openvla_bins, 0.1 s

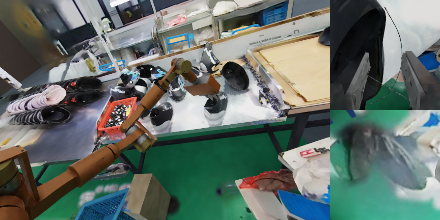R 762 613 445, 44 45 77, 83 11 -54, 84. L 249 -61 807, 71 48 52, 59 0 -81, 22. Base. Head 36 46. Camera 675, -32 -71 -62

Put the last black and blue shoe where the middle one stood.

128 128 128 128 128 128 254 129 132 131 128 128 128 65 128 128 128 128 128
